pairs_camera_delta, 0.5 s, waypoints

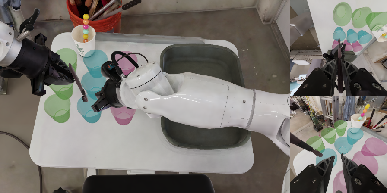R -123 -12 872, -53 1 85, 69 -57 44, 17. L -171 -46 741, 58 30 75, -14 -88 46, 12. Camera 858, 3 -50 -87

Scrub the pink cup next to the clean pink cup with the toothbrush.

R: position x=+63 y=-68 z=-14 rotation rx=+2.1 ry=-0.1 rz=+2.5 grip=+1 | L: position x=+48 y=-33 z=+23 rotation rx=+0.0 ry=+0.1 rz=+0.0 grip=-12
